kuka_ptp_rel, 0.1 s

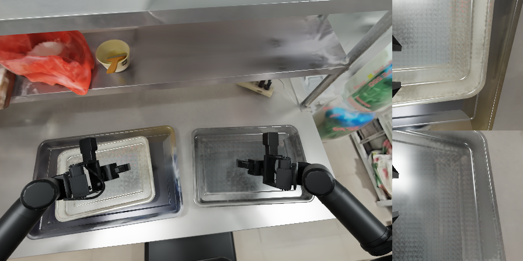R joints 3 -64 11 -120 -112 45 -38, 375 -243 99, 41 35 -84, 4 -93 -36, 36. L joints -12 66 -25 -115 122 42 44, 392 233 102, 36 -35 -87, 4 -92 38, 35. Camera 181 -16 909, 40 -6 -92, -9 -100 2

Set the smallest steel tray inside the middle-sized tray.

R: PTP_REL {A1 -2.03, A2 1.90, A3 2.02, A4 -0.06, A5 -0.68, A6 0.27, A7 -2.43}
R: GRIP(36.3)
L: PTP_REL {A1 1.15, A2 1.77, A3 0.96, A4 0.75, A5 -0.32, A6 0.22, A7 -2.67}
L: GRIP(36.0)
